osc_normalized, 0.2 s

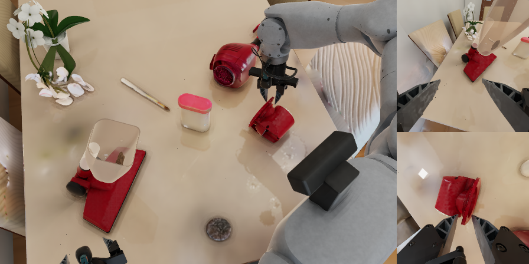R 396 -362 89, -19 12 -98, 93 35 -14, 26. L 353 306 171, 78 -19 -59, -25 -97 -2, 83. Camera -28 320 1106, 40 -37 -84, -67 -74 0

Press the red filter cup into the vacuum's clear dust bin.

[0.000, 0.004, -0.001, -0.010, 0.000, -0.002, 1.00, 0.000, 0.000, 0.000, 0.000, 0.000, 0.000, -1.00]
